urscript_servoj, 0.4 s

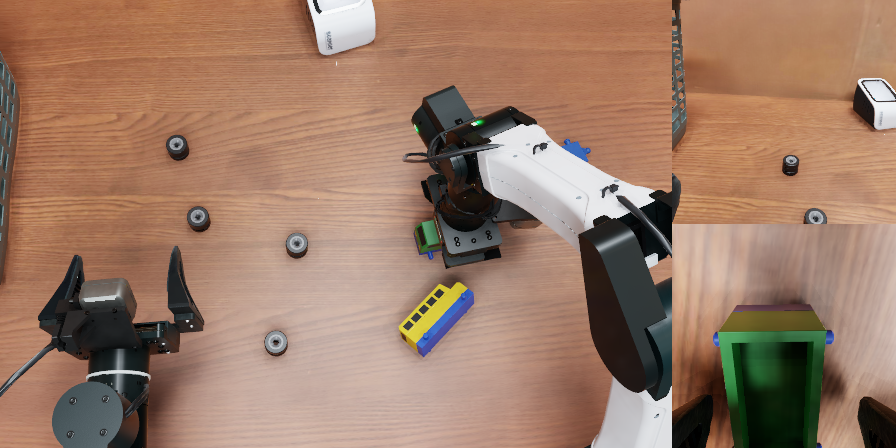R joints 22 116 74 -53 0 103, 318 -117 19, -4 -2 -100, -98 -17 4, 69. L joints 4 0 0 -5 0 -4, 241 253 189, 100 3 -7, 4 -100 7, 97. Camera 24 60 916, 33 -3 -94, -4 -100 2
servoj([0.3891, 2.0228, 1.2885, -0.9224, -0.0051, 1.7998]) # right
rq_move(74) # right
servoj([0.0693, 0.0008, 0.0050, -0.0803, -0.0061, -0.0768]) # left
rq_move(0) # left

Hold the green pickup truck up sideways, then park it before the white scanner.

servoj([0.3906, 1.9551, 1.3829, -1.0617, -0.0052, 1.5916]) # right
rq_move(66) # right
servoj([-0.0203, 0.1014, 0.1438, -0.2725, -0.0323, -0.0729]) # left
